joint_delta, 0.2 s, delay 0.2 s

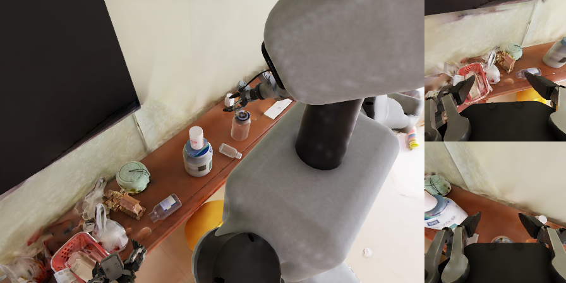R joints -96 37 50 112 44 -31 -17, 448 -354 205, 71 28 -65, 36 -93 0, 84. L joints 119 -73 -71 -134 -24 27 34, 293 343 249, 78 -19 -59, -24 -97 0, 100. Camera -14 269 995, 39 -44 -81, -75 -66 0

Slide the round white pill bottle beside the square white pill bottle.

R473429496574557472535501
